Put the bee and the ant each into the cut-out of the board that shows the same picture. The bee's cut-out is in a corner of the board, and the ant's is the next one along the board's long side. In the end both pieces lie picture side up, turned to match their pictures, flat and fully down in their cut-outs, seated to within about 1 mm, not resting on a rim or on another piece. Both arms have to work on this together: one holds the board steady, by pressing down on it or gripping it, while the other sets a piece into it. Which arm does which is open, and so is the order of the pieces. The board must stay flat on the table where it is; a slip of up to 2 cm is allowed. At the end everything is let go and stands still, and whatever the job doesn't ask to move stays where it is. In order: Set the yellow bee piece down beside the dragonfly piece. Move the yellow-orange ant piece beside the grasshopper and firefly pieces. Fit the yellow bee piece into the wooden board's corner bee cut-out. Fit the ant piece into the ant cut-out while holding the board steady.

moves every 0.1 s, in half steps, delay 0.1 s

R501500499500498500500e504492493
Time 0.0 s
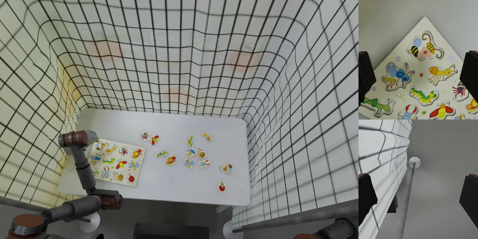C564 R624749319499600500600501491072e674722283 L384803363502595531582481555072e409786291

R508502497499492501500e519472474
R520502488497484503500e533448449
R529502481497480503500e541426426
R538504475496482504500e540408405
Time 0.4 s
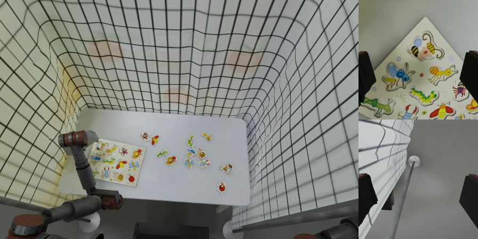C564 R626750317497600499600503501072e678714275 L384803363502595531582481555072e409786291

R543502470497486509500e533396389
R549498470502490510500e521394378
R552494472506496511500e507396378
R553492474507502510500e493406384
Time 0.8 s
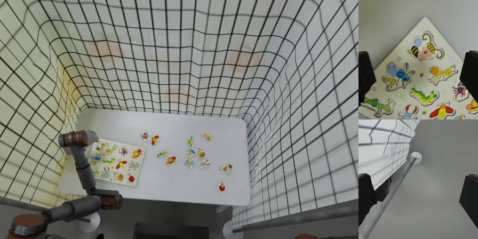C564 R634750311489599498598511514072e684694252 L384803363502595531582481555072e409786291

R549490481510504507500e485422401
R544490487510506504500e483442422
R530494493507506501500e487466453
R513498498e496488482
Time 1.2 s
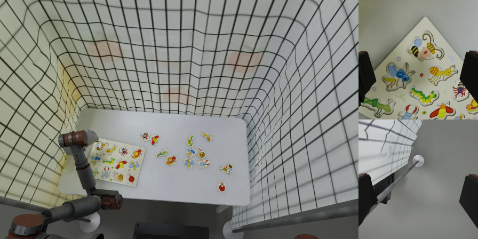C564 R642749307484599503598516513072e682679233 L384803363502595531582481555072e409786291

R506500503
R503498503
R503498503
R503500503
R504500501
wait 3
R520496486503494503500
R538492470506488506500
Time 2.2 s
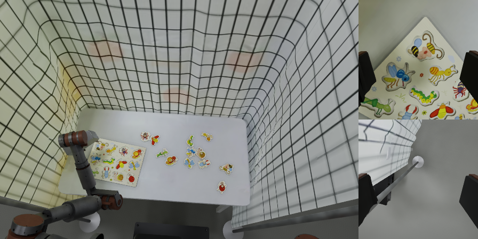C564 R644749306483599504598516514072e681678229 L384803363502595531582481555072e409786291

R553500440511482514485
R567510414514476520485
R547538403516482521482
R519566404516486524485
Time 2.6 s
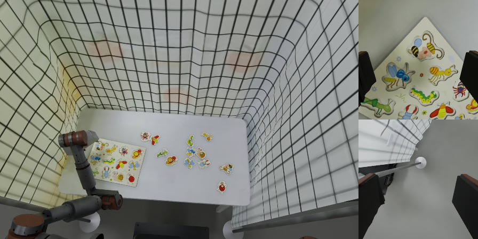C564 R655751292471595509592525531055e676678209 L384803363502595531582481555072e409786291

R488580410514490522484
R468586421513494521487
R452590426512496520485
R444590429513500518488
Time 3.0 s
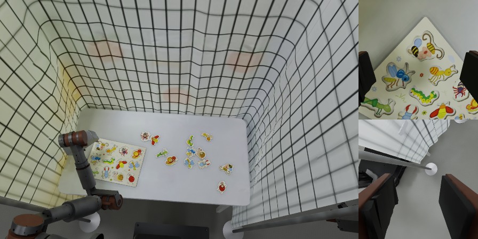C564 R652768273455588516584535542032e669686188 L384803363502595531582481555072e409786291

R436584434514502517486
R430582437512504517488
R423578436510504515490
R419572437513504513492
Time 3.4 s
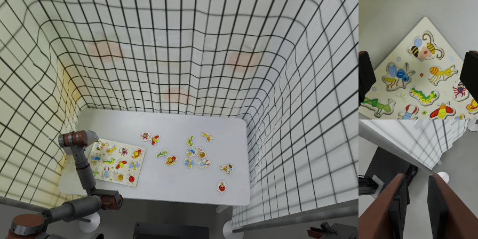C564 R638787258444579525579541545013e659698172 L384803363502595531582481555072e409786291

R412566442514506514500
R407562443514508514500
R400556448516508515500
R395552450516510515500
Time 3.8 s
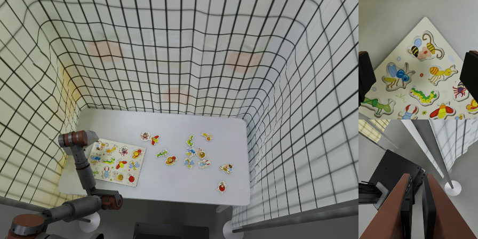C564 R621799247439572534577543547007e643709158 L384803363502595531582481555072e409786291

R389544462517512514500
R385538469519512515500
R381530487521512515500
R374522503523514517500
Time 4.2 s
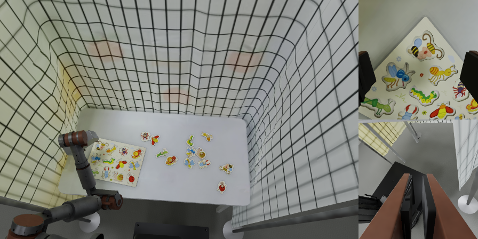C564 R594810237435557550576545548007e613721147 L384803363502595531582481555072e409786291

R377508528524516518500
R383498551523516517500
R393490569520514514500
R402484583517512514500
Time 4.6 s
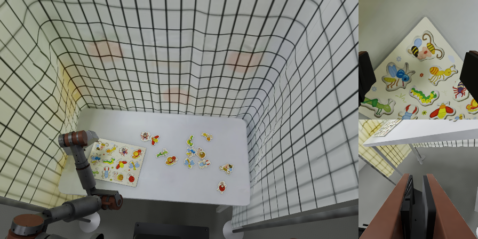C564 R571812242435541563575545548007e590730147 L384803363502595531582481555072e409786291

R412482593514510511500e472546517
R416480600514508508500e492550517
R419480600509504506500
R426480604504504504500
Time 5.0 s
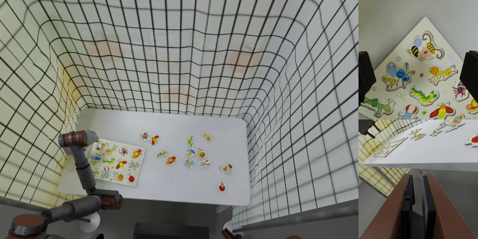C564 R552809261438529573576546547007e581740150 L384803363502595531582481555072e409786291

R431480608501502501500e515582537
R432482610e535596548
R432484610497498497511
R436486614493498493511
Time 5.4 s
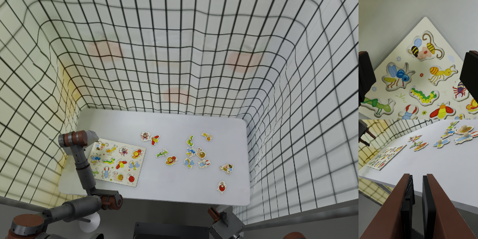C564 R537807284439529574576547544007e582757158 L384803363502595531582481555072e409786291

R446486621491500489509e439596603
R452488624489504489507e414580617
R471492628489512486510
R483494632487518482509
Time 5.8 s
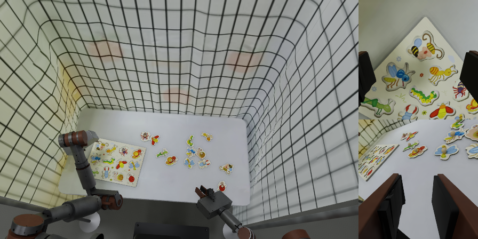C564 R524807312443543570581545538027e568778183 L384803363502595531582481555072e409786291

R519502624486530478511e458546618
R555510615488542472509e490546608
R589516584493548468500
R608518555495552468500
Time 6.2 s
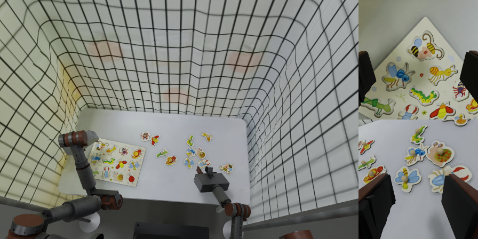C564 R532810336473560576595531509041e556786205 L384803363502595531582481555072e409786291

R609522528495552470500e503514534
R608518516497548472500e507514530
R593516507498538476500
R575512503498530482500
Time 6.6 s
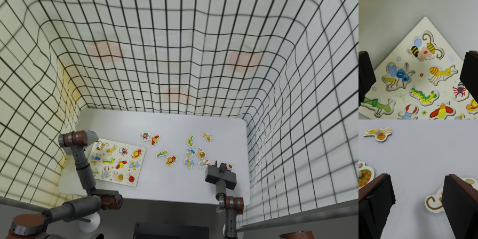C564 R557815342517564575595509470041e555789213 L384803363502595531582481555072e409786291

R555512498498522487500e514514520
R538506498500516492500e529520519
R520502503500508494500
R501498504
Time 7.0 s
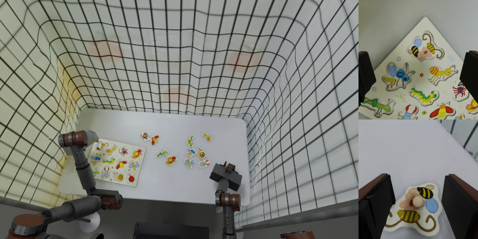C564 R568818341534563570590501456041e556790216 L384803363502595531582481555072e409786291

hold
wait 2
R500504503500500500495
R502510507500500500495
R502516507500500500491e546524519
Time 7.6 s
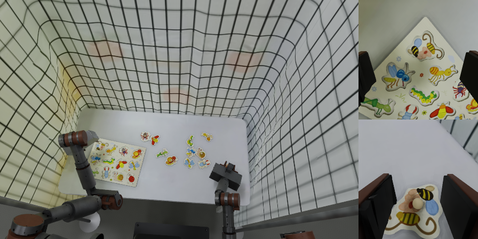C564 R568818342535563570589500455038e558791217 L384803363502595531582481555072e409786291

R502518507500500500491e560530525
R503516508501498499495
R501518504
R501514501e543518516
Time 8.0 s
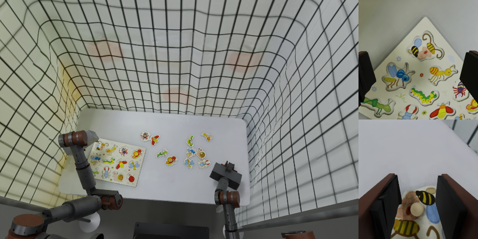C564 R569822343535562570589500455030e566795220 L384803363502595531582481555072e409786291

R500508500e551520522
R503500503
R501500501
hold
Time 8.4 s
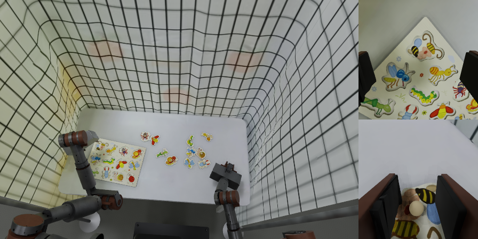C564 R569824343535562570589500455030e572797222 L384803363502595531582481555072e409786291

hold
R499500499500500500471
R500500500500500500471
R500500500500500500490
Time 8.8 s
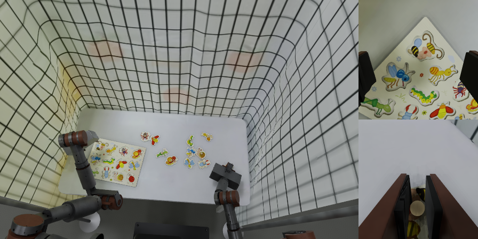C564 R569824343535562570589500455012e572797223 L384803363502595531582481555072e409786291

R500500500500500500490
R500500500500500500490
R500484500
R500468500
R499466501e520508525
R499472501e530512529
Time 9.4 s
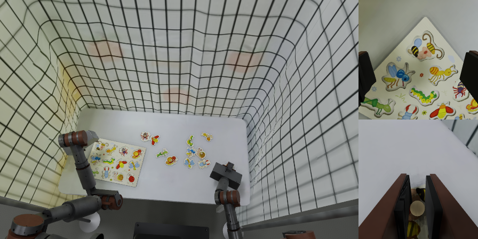C564 R569820343535563569589500455012e571797223 L384803363502595531582481555072e409786291

R501482504
R500496503
hold
hold
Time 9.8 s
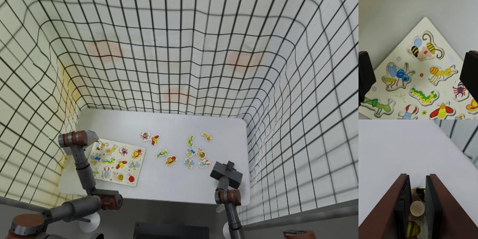C564 R569817343535562570589500455012e574798227 L384803363502595531582481555072e409786290

hold
R484492493491496494490 L520498491499512501500
R470484488484494490490 L538496484500526503500
R447474474477480492490e491500535 L572496472501546504493
R434470458469464495490e501502542 L598498459499562507493e488520472
R432472456473452502490 L610500456499570507492e477524472
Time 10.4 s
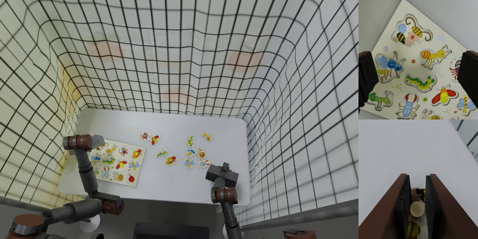C564 R560814338531571563594488467012e572798232 L396802359507595529594483531067e410787287

R429480450476442510490 L610504453502574507494
R423492453483438517490e548512508 L613510453502572507493
R416502457490436521490e564514509 L613514453503572508494
R410510469499436518490 L614518452504574507493e466518486
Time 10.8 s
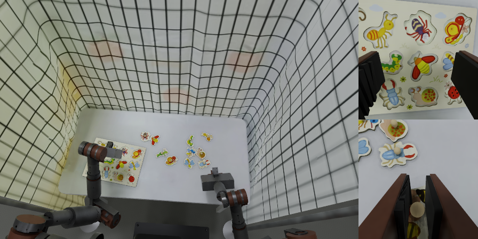C564 R542810328495582557599496515012e577800235 L420803349517596524597489476056e408791282

R402514477504442518490 L614522452504572504494e453516499
R398520487511452514490 L605528452506572506492
R397520500519462512490 L607530453506572506494
R405524503520472511490 L600532455507566504494e471500519
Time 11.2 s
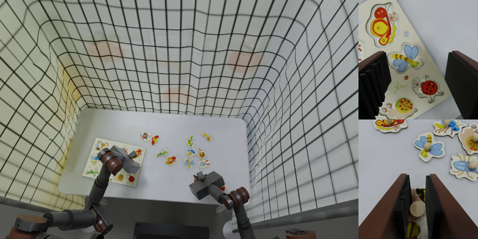C564 R519813325461575554584504554012e586801234 L446808339525596516569494427045e403794280

R414524508521478510490 L590532459506560503495e466498529
R435530506516484507490 L569528467506548503495
R456534505513492504490e498500482 L558522475504538501500
R477532503507496501490e495498479 L539516483501526501500e486492526
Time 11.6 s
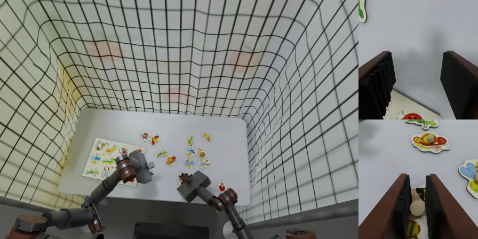C564 R503818326448563557575501566012e590801232 L464814330528595509533499405038e399794284

R494532497 L524510490501516499500e479492527
R499514499500500500517 L508506497503508500500
R501504499500500500517
R500500500500500500505
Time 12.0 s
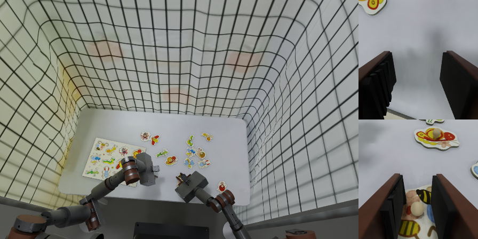C564 R501823327447562558574500567025e589801230 L469816328530595507522500402037e397793287

hold
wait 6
R503482500499504499500
R506466500497508497500
R523444505486528483506
